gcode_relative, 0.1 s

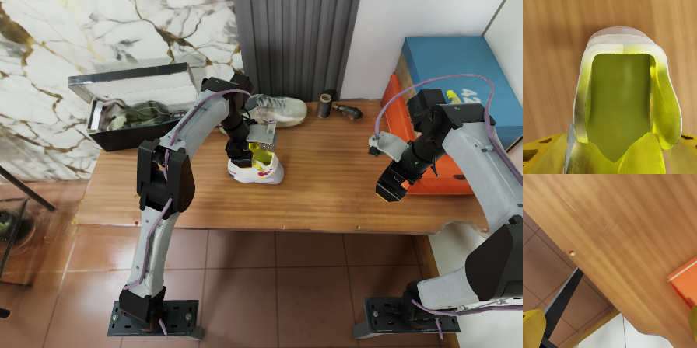R 280 -275 176, 9 13 -99, 76 -65 -2, 93. L 417 68 92, -8 -32 -94, -98 19 2, 65. Camera -96 27 844, 51 2 -86, -1 -100 -3

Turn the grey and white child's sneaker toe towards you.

T1 G91 G1 X0.0 Y0.0 Z0.0 A0.0 B0.0 C0.0 S93.9
T2 G91 G1 X-0.3 Y0.2 Z6.3 A-0.3 B-0.7 C0.3 S28.4
